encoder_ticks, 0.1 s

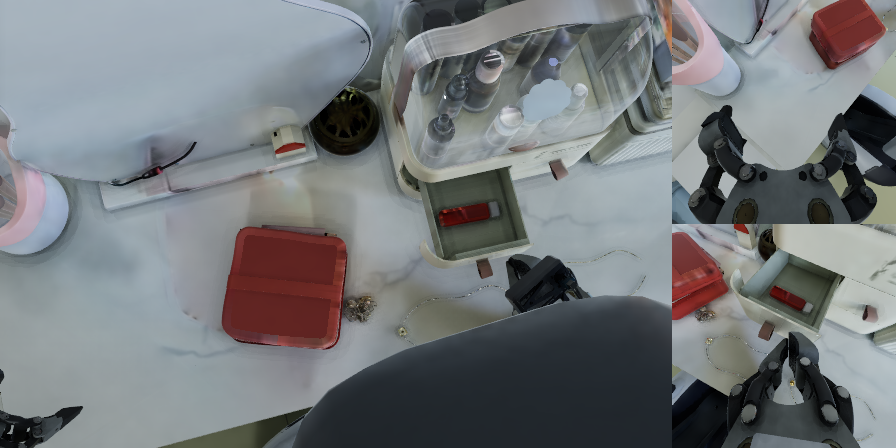R joints -106 -18 41 -125 -49 37 -13, 266 -207 79, 82 33 -47, 43 -90 11, 0. L joints 32 14 10 -111 42 -23 18, 278 370 153, 51 -57 -64, -74 -67 0, 119. Camera 190 41 1022, 19 -5 -98, -25 -97 0
845,1848,2517,631,1487,2463,1900,0,2412,2203,2167,785,2521,1785,2253,119

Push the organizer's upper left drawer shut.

880,1724,2568,689,1515,2461,1913,0,2412,2203,2167,785,2521,1785,2253,120
